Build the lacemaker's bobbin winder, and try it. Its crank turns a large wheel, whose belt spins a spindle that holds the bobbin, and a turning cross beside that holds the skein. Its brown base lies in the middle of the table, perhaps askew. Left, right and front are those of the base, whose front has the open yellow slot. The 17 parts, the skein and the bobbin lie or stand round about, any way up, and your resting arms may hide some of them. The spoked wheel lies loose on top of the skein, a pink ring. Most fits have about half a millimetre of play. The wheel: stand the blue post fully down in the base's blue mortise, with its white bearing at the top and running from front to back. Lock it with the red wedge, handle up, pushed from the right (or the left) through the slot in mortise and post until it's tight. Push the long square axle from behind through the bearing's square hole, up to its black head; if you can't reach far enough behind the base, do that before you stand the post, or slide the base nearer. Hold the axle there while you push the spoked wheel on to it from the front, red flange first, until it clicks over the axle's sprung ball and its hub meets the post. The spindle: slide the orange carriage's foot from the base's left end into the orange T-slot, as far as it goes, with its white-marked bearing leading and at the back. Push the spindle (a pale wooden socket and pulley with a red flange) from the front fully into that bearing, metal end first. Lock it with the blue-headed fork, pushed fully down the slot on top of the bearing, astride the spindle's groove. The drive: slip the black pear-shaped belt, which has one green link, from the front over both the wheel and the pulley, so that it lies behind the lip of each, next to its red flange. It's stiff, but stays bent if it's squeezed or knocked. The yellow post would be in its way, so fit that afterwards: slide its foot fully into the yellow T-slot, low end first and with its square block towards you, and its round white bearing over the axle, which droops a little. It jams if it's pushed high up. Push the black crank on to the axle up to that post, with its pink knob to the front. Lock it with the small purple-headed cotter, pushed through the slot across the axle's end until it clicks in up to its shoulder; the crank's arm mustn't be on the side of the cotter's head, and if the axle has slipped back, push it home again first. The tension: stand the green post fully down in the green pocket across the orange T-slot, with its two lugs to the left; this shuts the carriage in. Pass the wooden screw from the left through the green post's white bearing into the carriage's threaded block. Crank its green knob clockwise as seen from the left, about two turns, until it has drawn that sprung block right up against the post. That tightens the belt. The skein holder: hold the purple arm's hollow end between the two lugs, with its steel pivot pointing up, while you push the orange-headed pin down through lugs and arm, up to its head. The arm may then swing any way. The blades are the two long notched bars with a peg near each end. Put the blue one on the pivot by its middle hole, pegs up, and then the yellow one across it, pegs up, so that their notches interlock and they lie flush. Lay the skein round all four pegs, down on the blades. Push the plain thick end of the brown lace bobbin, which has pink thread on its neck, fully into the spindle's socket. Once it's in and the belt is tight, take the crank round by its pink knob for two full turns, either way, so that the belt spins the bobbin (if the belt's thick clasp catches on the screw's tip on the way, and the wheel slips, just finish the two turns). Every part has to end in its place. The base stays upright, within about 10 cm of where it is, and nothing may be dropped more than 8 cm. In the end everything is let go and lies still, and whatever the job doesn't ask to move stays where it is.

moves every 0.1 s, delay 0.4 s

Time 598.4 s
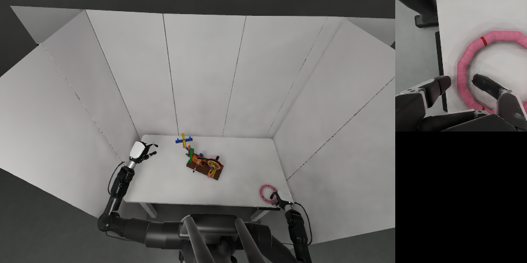C550 R635791344472596502510501600026e631746249 L440715398566559547526424559027e392736300

R499508502
R499508502
R499508501
R499506501
R499505500
R500504501
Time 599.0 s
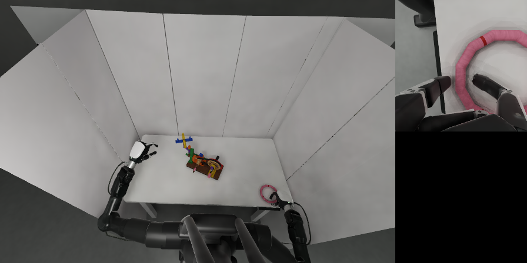C550 R635793344473596502510501600026e630747250 L440715398566559547526424559027e392736300

R500503500
R499502500
hold
hold
R500501501500500500493
